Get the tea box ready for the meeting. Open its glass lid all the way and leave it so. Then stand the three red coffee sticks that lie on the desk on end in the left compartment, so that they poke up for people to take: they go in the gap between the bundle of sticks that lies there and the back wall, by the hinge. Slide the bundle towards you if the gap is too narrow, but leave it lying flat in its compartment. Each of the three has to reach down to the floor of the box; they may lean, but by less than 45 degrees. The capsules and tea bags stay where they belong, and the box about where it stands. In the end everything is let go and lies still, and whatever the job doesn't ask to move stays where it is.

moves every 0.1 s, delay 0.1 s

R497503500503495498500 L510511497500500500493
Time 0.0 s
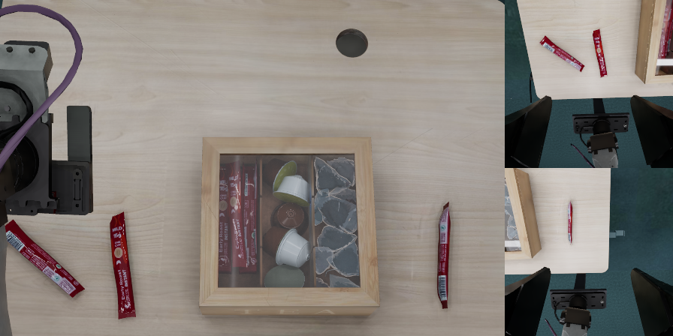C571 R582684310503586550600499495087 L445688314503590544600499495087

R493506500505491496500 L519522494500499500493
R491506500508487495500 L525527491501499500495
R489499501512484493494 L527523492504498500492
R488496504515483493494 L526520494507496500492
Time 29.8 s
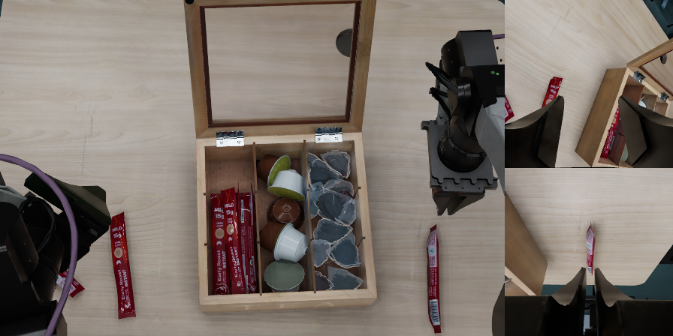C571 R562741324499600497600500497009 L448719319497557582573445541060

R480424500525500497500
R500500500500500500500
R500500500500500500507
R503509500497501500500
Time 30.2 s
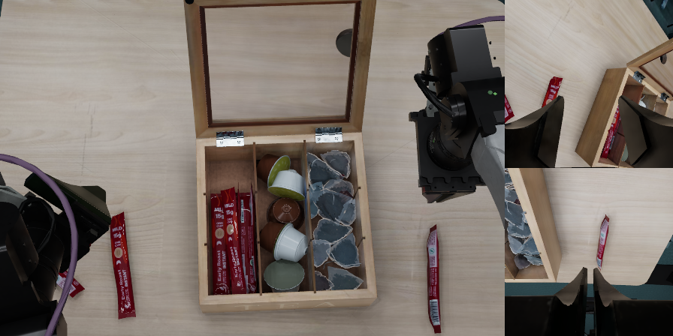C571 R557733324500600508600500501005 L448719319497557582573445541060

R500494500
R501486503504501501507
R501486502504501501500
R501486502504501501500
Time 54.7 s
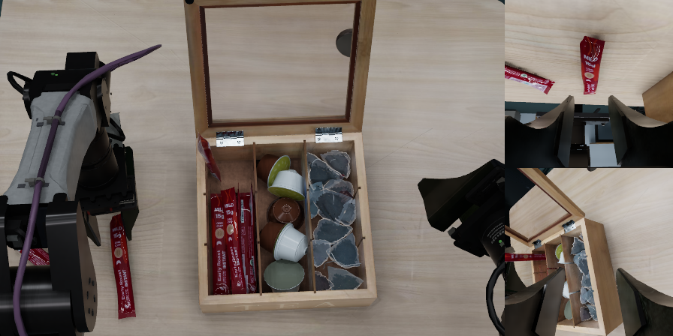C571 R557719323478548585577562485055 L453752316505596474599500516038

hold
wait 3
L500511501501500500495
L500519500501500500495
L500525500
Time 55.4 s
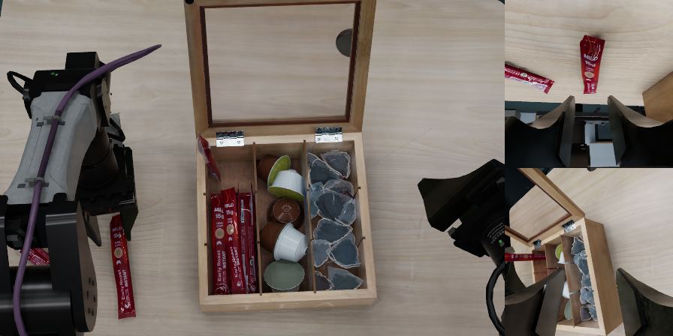C571 R557719323478548585577562485055 L453753316505596474599500516033

L500526499
L500524501
L500521502
L500520502
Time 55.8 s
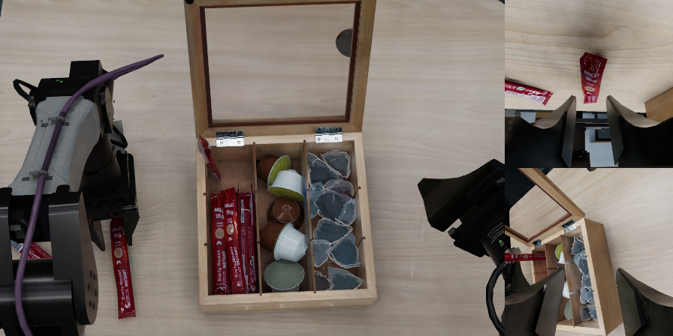C571 R557719323478548585577562485055 L453758316505596473599500516033

L500519500
L500518500
L500518500
L500517500
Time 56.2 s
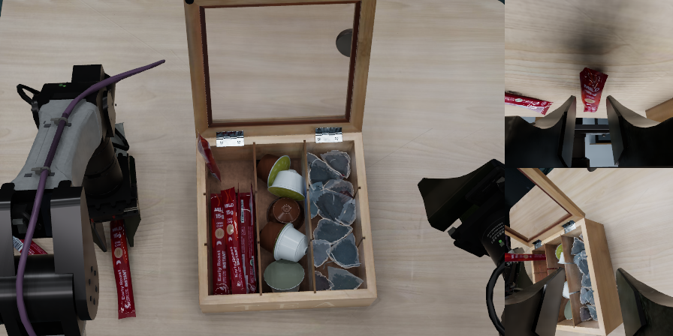C571 R557719323478548585577562485055 L453762316505596473599500516033

L500514499501500500495
L500511499501500500495
L500509499501500500494
L500508498501500500494
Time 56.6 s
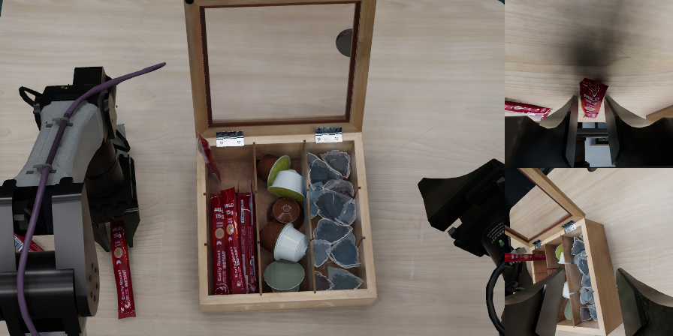C571 R557719323478548585577562485055 L453763317505596474599500516028

L500508498501500500494
L500507498500500500494
L499507498500500501494
L498507498500500501494
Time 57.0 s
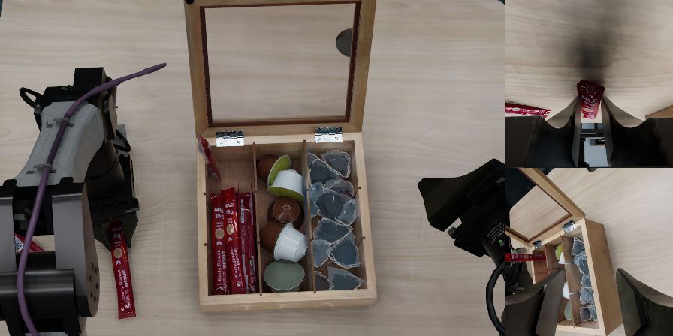C571 R557719323478548585577562485055 L453763317505596474599499516019

L498507498501500501494
L498507499501501501494
L498507499501501501494
L498507499501500501495
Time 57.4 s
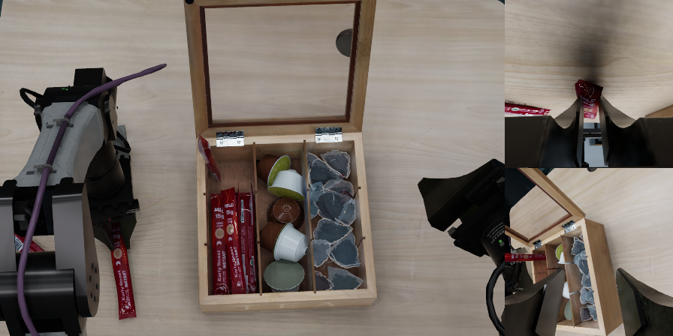C571 R557719323478548585577562485055 L454763316506596474599499516016

L498507499501500501495
L498507499501501501507
L498507499
L498507499
L498507499
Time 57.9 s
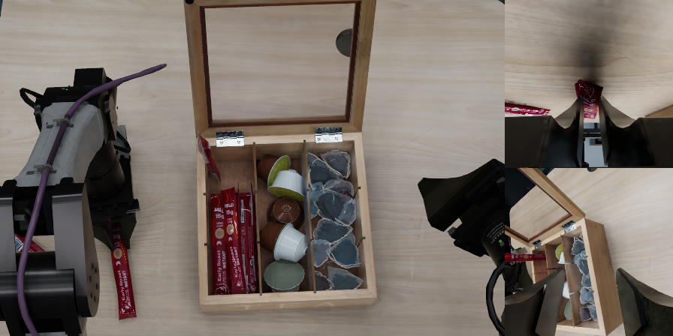C571 R557719323478548585577562485055 L453763316505596474599499516016

L498507499
L498507499
L498507499
L498507499
L498507499
L498507499
L498507499
L498507499
L498507499
L498491499
L498475499
L501457501505501501500
L505439504509501501500
L513423511518501501500
L519416516524501501500
L522417515526500501500
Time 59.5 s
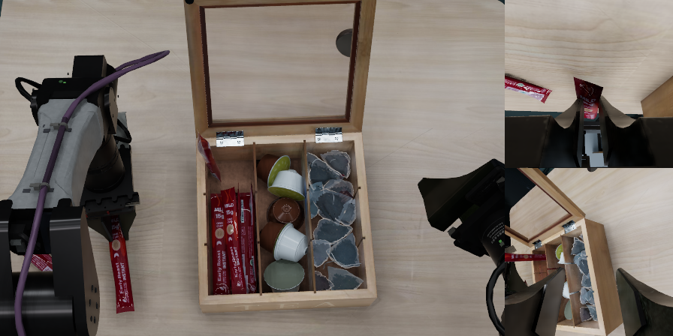C571 R557719323478548585577562485055 L456749319503599486599499513016

L522421514525499501500
L521425513525498501500
L520427512526498501500
L521431511527498501500
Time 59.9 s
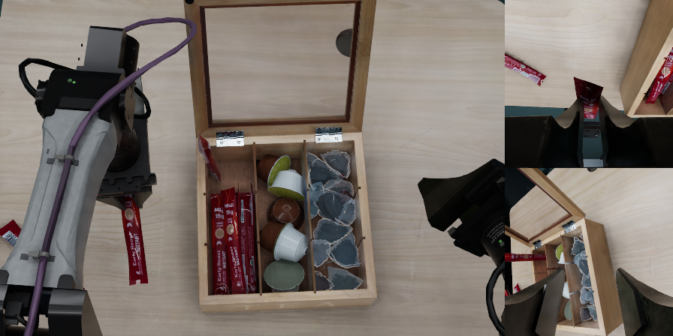C571 R557719323478548585577562485055 L463730324501600510600498509016

L521433512528497500500
L522439513529497500500
L522443516531497499500
L523448518533497499500
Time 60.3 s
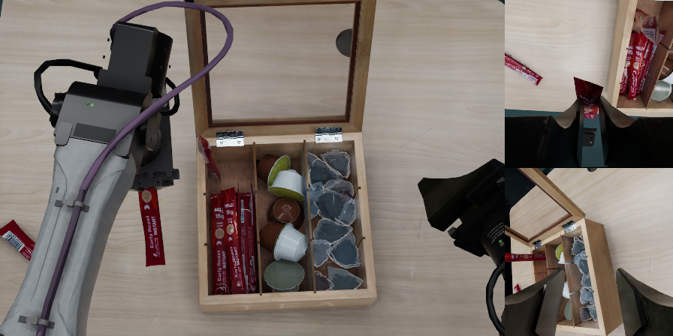C571 R557719323478548585577562485055 L471717325498596529600500506016

L525451521535497498500
L525459521535497497500
L526465521535497497500
L527469522536496496500
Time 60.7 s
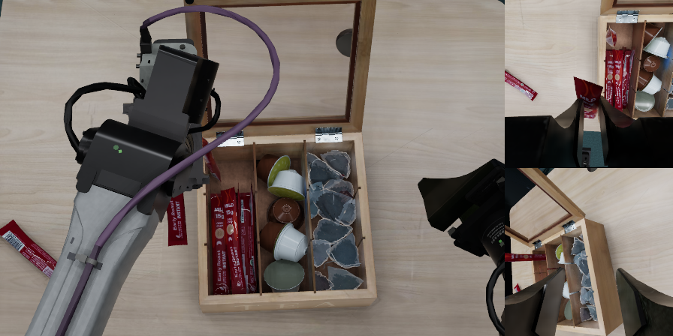C571 R557719323478548585577562485055 L479710327496586551600503503016

L529468524538496495500
L529467526539496494500
L529464527540496493500
L530464531541496491500
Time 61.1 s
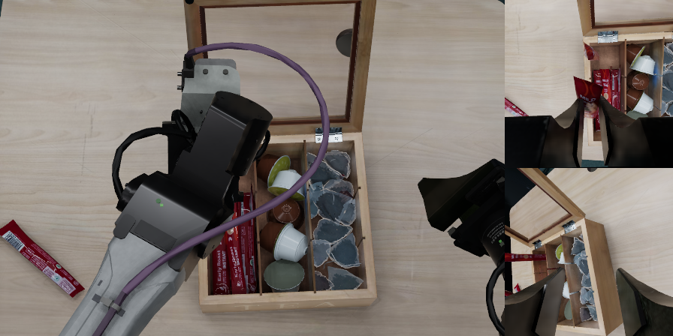C571 R557719323478548585577562485055 L488713329495571570600507500016

L531464533541496490500
L524465537536496490500
L518464538530497490500
L512465538525497490500
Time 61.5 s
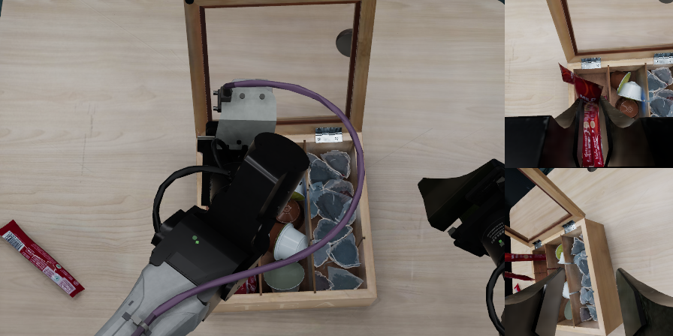C571 R557719323478548585577562485055 L495714335495552585600507501016

L509471530519497491500
L506477525514498493500
L503478522512498494500
L501479521511498494500
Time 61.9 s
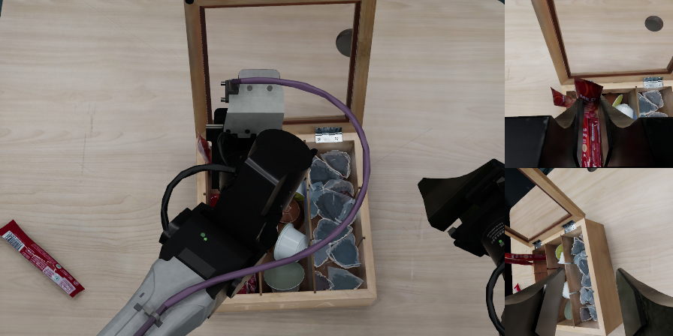C571 R557719323478548585577562485055 L498713341497546589600505501016

L500481521510497494500
L499482520509498494500
L499483519509498494500
L500481519509498494500
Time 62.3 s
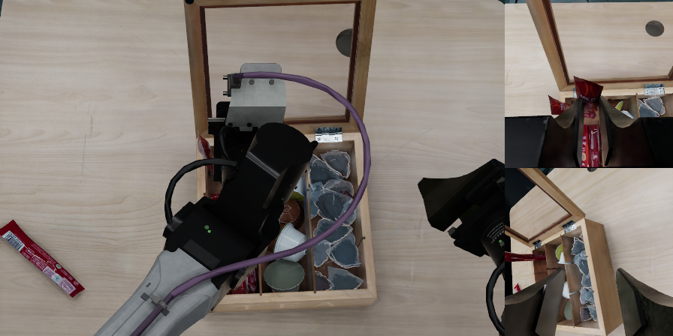C571 R557719323478548585577562485055 L497715343496545589600505502016

L501480516509499493500
L501480514508499494500
L501478512508499493500
L501478512508499493500
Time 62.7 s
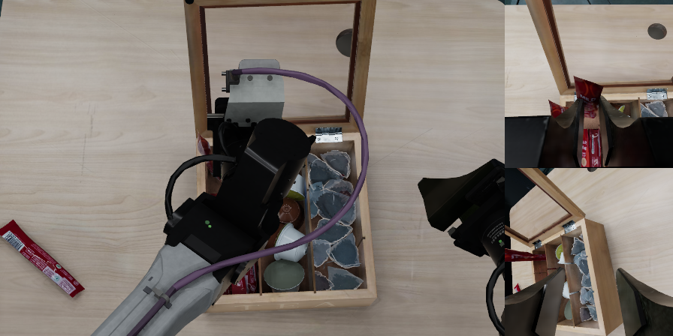C571 R557719323478548585577562485055 L497715345495544590600505503016

L501478511508500494500
L501478511508500493500
L502480510507500494500
L504482507506500495500
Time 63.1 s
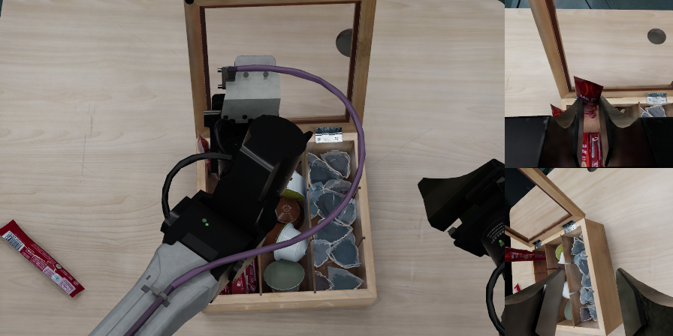C571 R557719323478548585577562485055 L496714346495541591600503504016

L504485504505500496500
L503487502504500497500
L502490501503500498500
L501492500
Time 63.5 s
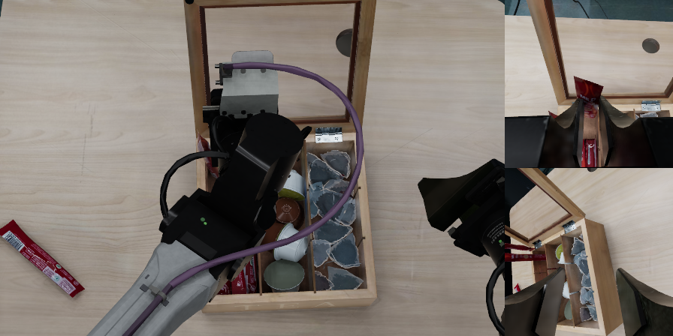C571 R557719323478548585577562485055 L497712348496539592600500504016

L500493499
L500494499
L500494499
L500496499
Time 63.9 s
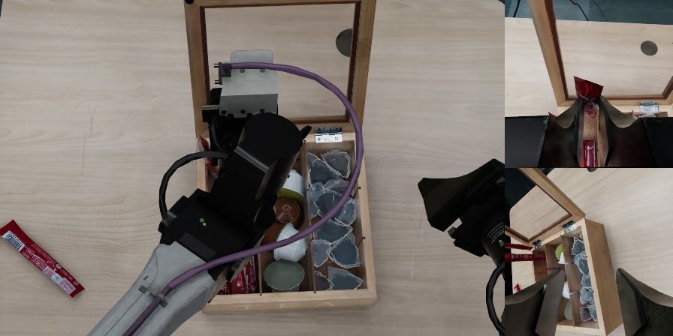C571 R557719323478548585577562485055 L497711348496538593600500504016

L501498500
hold
hold
hold
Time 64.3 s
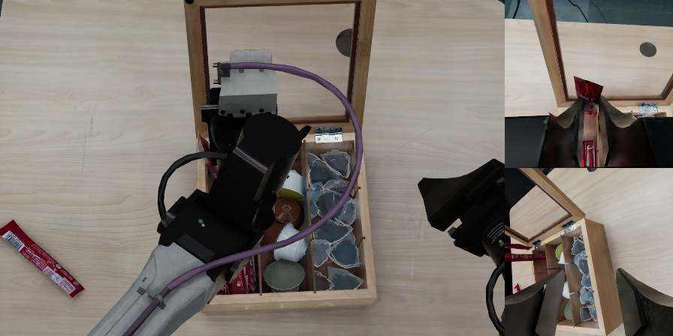C571 R557719323478548585577562485055 L497710348497537593600499504016

hold
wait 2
L498516500
L497532500
L497543499
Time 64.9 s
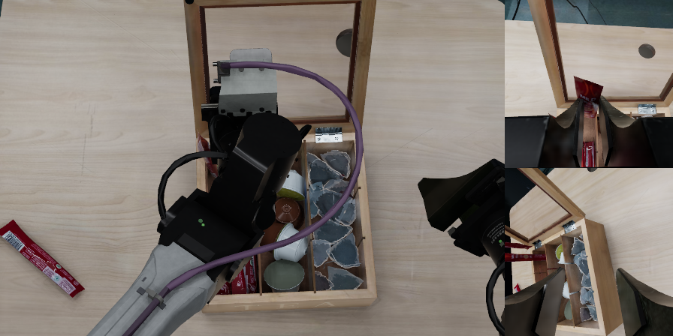C571 R557719323478548585577562485055 L497710348497535593600498504016

L497553498497500502500
L498550500498500502500
L498546501
L497542500
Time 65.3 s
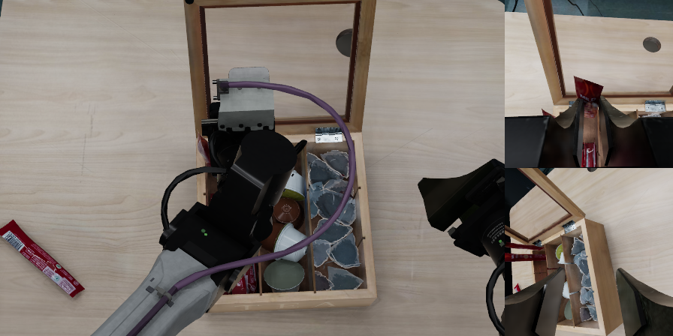C571 R557719323478548585577562485055 L497721347497536593600499504016

L497536500
L497530500
L496530499497500502500
L495530498497500502500
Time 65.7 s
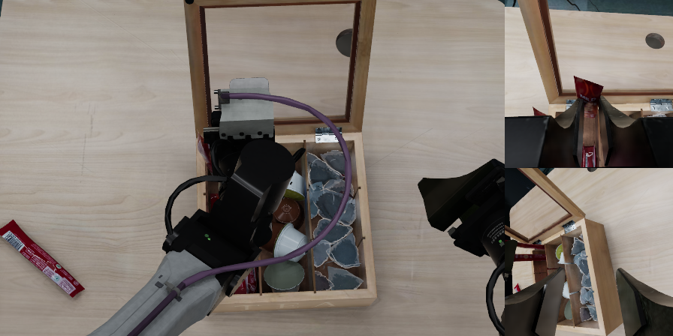C571 R557719323478548585577562485055 L497724348497534594600498504016

L495533497496500502500
L495534497496500503500
L495534497495500503500
L495533497496500503500
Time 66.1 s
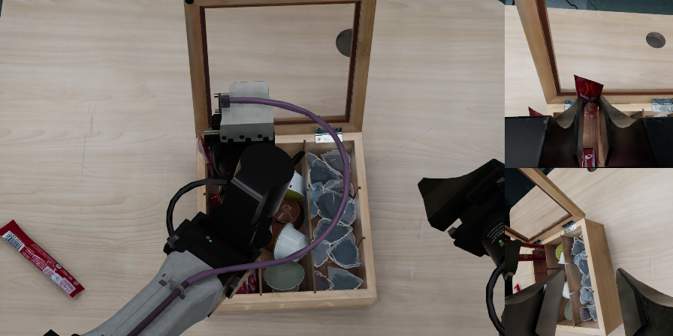C571 R557719323478548585577562485055 L497727348497534594600498504016

L494529496496500502500
L494527496496500502500
L494525496496500502500
L494524496495500503500
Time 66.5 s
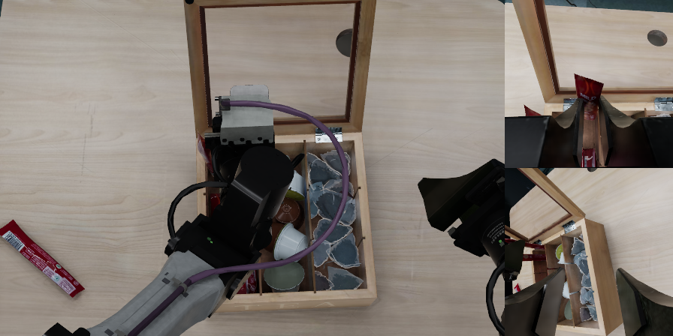C571 R557719323478548585577562485055 L497729348497534594600497504016

L494524496495500503500
L494524496495500503500
L495522496496500502500
L497515497497500501500
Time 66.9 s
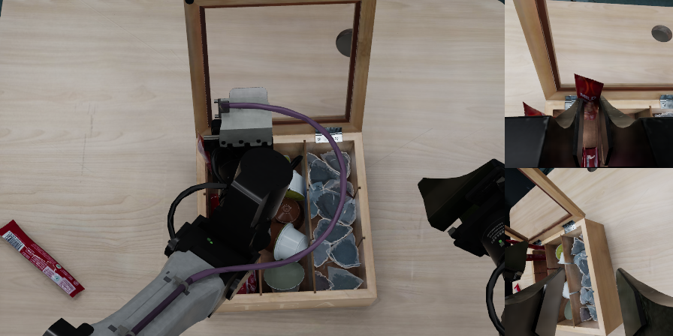C571 R557719323478548585577562485055 L496733347496537593600500504016

L500505499
hold
hold
L500501500500500500515
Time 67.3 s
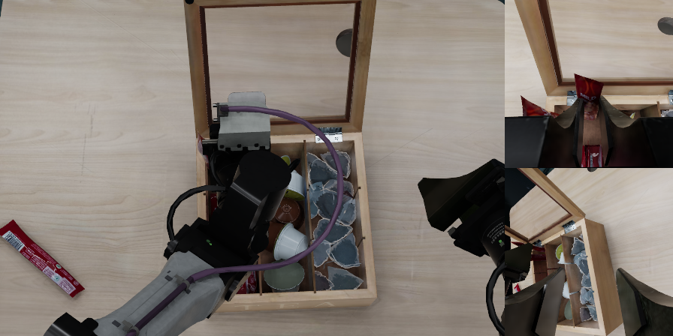C571 R557719323478548585577562485055 L496734347496537593600500504016

L500501500500500500515
L500501500500500500511
hold
L500494487
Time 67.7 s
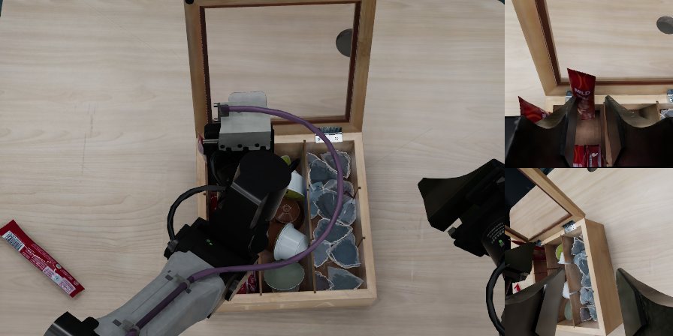C571 R557719323478548585577562485055 L496735347497537593600500504030

L499489474
L500475461
L500458454
L488457458497496497500
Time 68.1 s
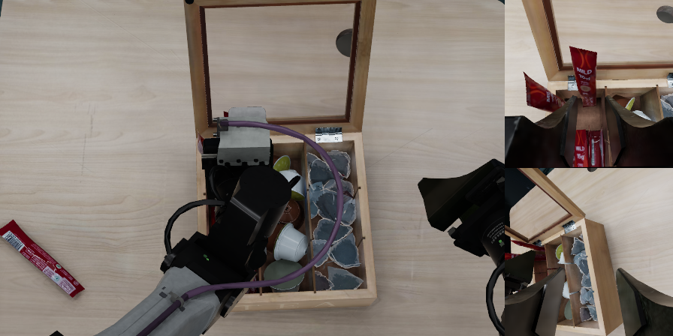C571 R557719323478548585577562485055 L497730339499537593600499501030

L472470462490492498500
L469487472487492500500
L463494481484491499500
L457495487482490496500
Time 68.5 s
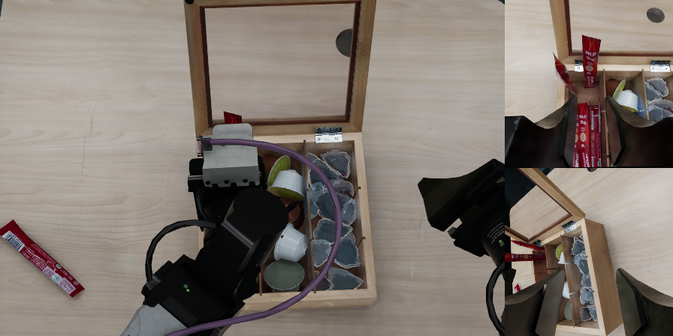C571 R557719323478548585577562485055 L491724331496544590600496507030

L465494489485492495500
L467491487484493493500
L467492485483494492500
L472491487486495493500
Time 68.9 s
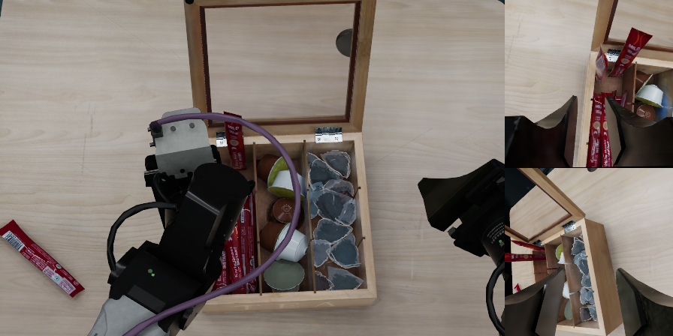C571 R557719323478548585577562485055 L478725330489559580598492519030

L470491485485495492500
L470492484483496491500
L474490487486496492500
L473493486484496492505
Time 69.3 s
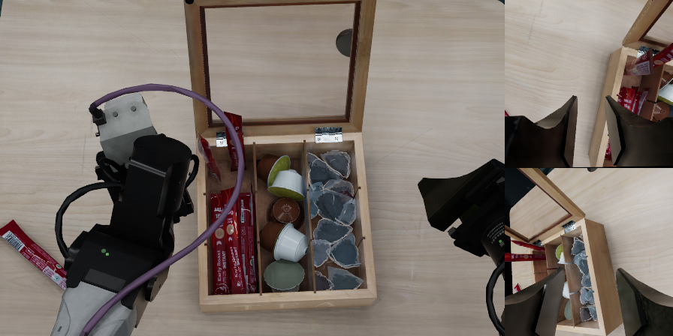C571 R557719323478548585577562485055 L466724328487570571594487530030

L473499483481496491505
L479500485484497493500
L477504484482497493500
L477506483480498492500
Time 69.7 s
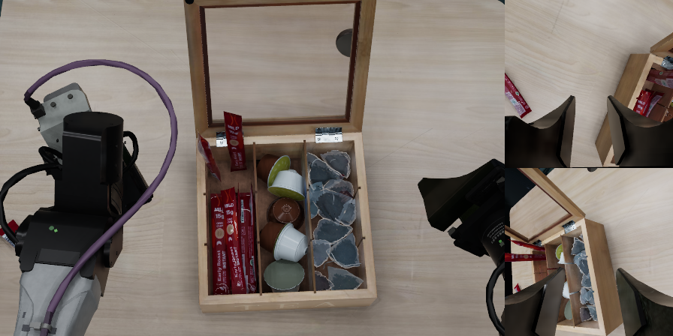C571 R557719323478548585577562485055 L457725326489579560591484539035

L468509485477496491500
L466511483476495490500
L471515480475496489500
L474516479475496489500
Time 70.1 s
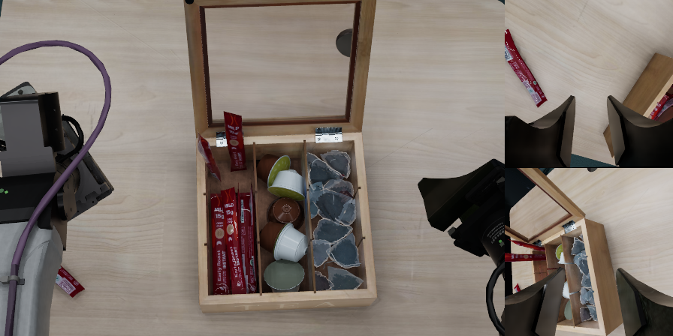C571 R557719323478548585577562485055 L444730325491591541584484553035

L475518480475496488500
L476519480475495488500
L477521480475495488500
L479521479474494487500
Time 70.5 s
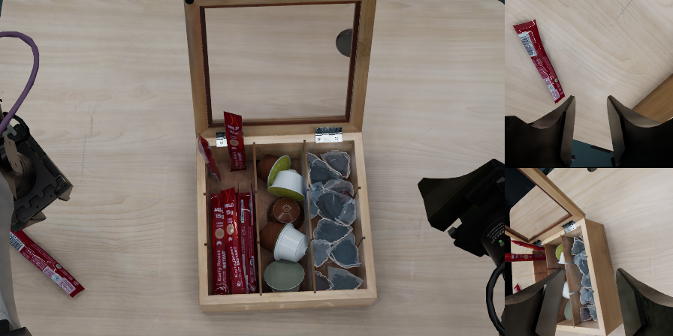C571 R557719323478548585577562485055 L432739323499598520576488564035

L490511480481497490500
L493508480482498490500
L495505480482498490500
L492506482482497490500
